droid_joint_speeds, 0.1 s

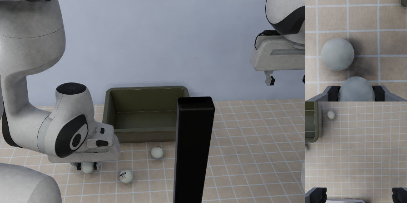R joints 0 -38 1 -160 1 120 44, 323 -296 326, -3 0 -100, 1 -100 0, 78. L joints -12 20 2 -162 11 182 23, 331 225 32, 0 0 -100, 0 -100 0, 39. Camera -244 59 706, 79 -4 -61, -5 -100 0

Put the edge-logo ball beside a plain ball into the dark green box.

[0.00, 0.00, 0.00, 0.00, 0.00, 0.00, 0.00, 0.00, -0.19, -0.89, -0.04, 0.04, -0.02, -0.97, -0.20, 0.51]
